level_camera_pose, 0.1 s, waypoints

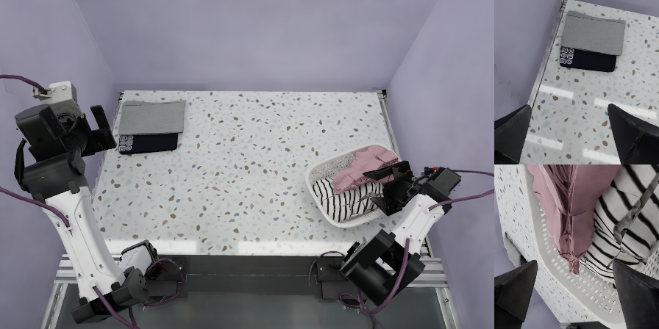R 384 822 387, -16 72 68, 36 68 -64, 85. L -384 590 414, -23 48 85, 96 -1 26, 86. Camera 970, 0 87 49, 100 0 0
R596705347484572568536568436085 L404648354477548585596499526086

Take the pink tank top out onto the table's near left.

R594713356483570569535570437086 L404648354477548585597500526086
